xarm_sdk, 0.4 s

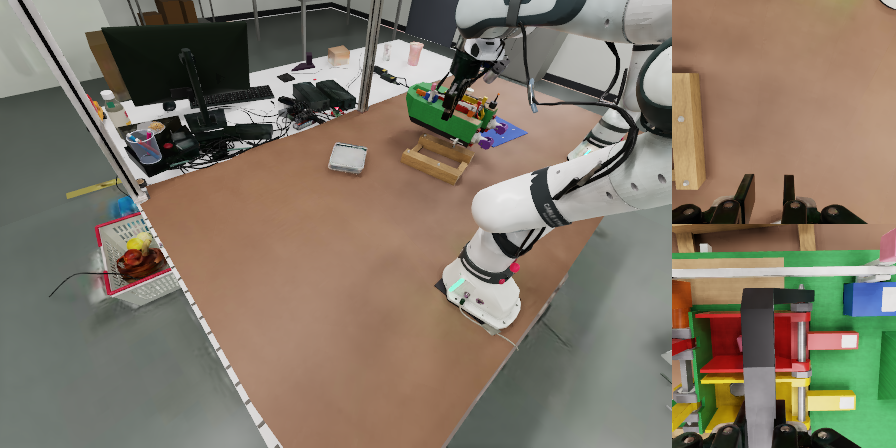R 499 -78 299, 2 1 -100, 99 14 2, 19. L 336 347 353, 0 0 -100, -23 97 0, 24. Camera -50 1170 752, 47 -48 -74, -66 -75 7
right.set_servo_cartesian([499.3, -78.3, 298.9, 179.0, -0.4, 98.0])
right.set_gripper_position(179)
left.set_servo_cartesian([336.3, 347.3, 353.2, 179.9, 0.2, -166.6])
left.set_gripper_position(228)

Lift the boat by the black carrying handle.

right.set_servo_cartesian([508.4, -149.4, 307.2, 178.9, 0.0, 96.0])
right.set_gripper_position(0)
left.set_servo_cartesian([336.3, 347.5, 353.3, 179.9, 0.2, -166.6])
left.set_gripper_position(231)
